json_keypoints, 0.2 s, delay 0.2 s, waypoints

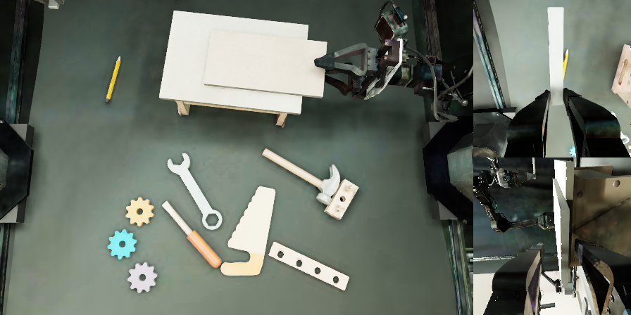R 155 -152 146, 14 99 0, 0 0 -100, 33. L 240 264 211, 10 0 -100, -4 -100 -1, 14. Camera -113 -10 711, 20 -1 -98, -1 -100 1
{"right": {"points": [137.5, -270.3, 146.5, 154.8, -151.4, 172.6, 154.6, -151.6, 119.4]}, "left": {"points": [228.5, 264.0, 330.9, 239.4, 247.4, 211.4, 240.8, 281.1, 211.6]}}

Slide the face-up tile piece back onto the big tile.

{"right": {"points": [132.6, -308.0, 146.2, 149.9, -189.1, 154.8, 149.8, -189.3, 134.8]}, "left": {"points": [228.2, 263.2, 331.2, 239.6, 253.7, 211.7, 240.5, 273.7, 211.8]}}
